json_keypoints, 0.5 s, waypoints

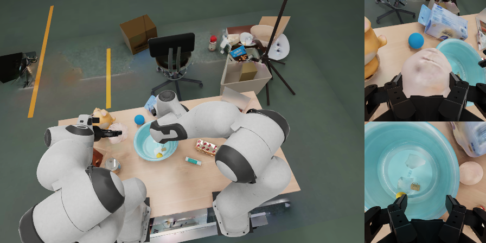R 357 50 140, -5 7 -100, 44 -90 -9, 64. L 361 314 196, 39 -51 -77, -35 -86 38, 68. Camera -123 -5 1179, 46 -3 -89, -7 -100 -1
{"right": {"points": [363.0, 41.4, 259.2, 338.5, 87.6, 143.3, 375.2, 12.1, 136.0]}, "left": {"points": [314.0, 374.9, 288.7, 345.9, 276.7, 213.4, 376.4, 351.7, 179.6]}}

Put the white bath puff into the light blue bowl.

{"right": {"points": [452.6, -67.5, 241.1, 391.8, -7.0, 145.0, 462.5, -59.2, 113.0]}, "left": {"points": [347.4, 209.5, 298.5, 351.8, 173.9, 181.5, 364.4, 219.8, 177.8]}}
